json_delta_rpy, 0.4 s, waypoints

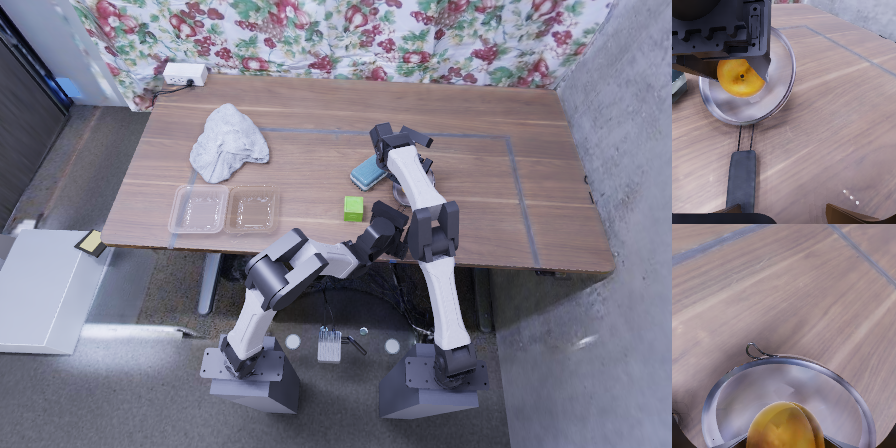R 515 -181 58, 35 -60 -72, -68 -69 25, 56. L 360 -139 27, 70 -58 -41, -59 -80 12, 73. Camera -140 24 981, 49 1 -87, 4 -100 1

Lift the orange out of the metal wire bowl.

{"right": {"position": {"x": -5.4, "y": 18.0, "z": 70.7}, "rotation": {"roll": 2.0, "pitch": -7.2, "yaw": 0.1}, "grip": 0.66}, "left": {"position": {"x": -1.0, "y": 1.1, "z": -3.8}, "rotation": {"roll": 0.6, "pitch": 0.6, "yaw": 0.6}}}
